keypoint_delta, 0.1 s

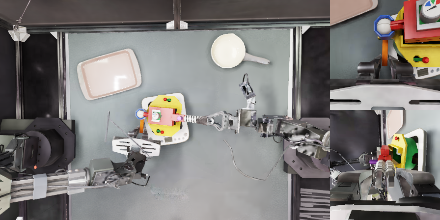R 73 619 -48, -96 28 9, 28 96 -2, 38. L -122 711 -93, 1 91 41, 100 3 -9, 11. Camera 773, -6 100 -3, 100 6 0

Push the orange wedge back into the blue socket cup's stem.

R507515498508529497486455499 L505492505487505489509506487
